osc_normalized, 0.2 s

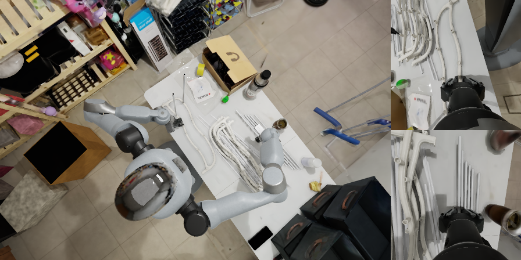R 592 -197 19, 16 0 -99, 99 0 16, 10. L 229 209 16, 26 -25 -93, -91 26 -33, 14. Camera 166 -11 1401, 8 10 -99, 77 -64 0

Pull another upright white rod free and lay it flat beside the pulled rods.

[0.001, 0.000, -0.015, 0.000, 0.000, 0.000, 1.00, 0.000, 0.000, 0.000, 0.000, 0.000, 0.000, 1.00]
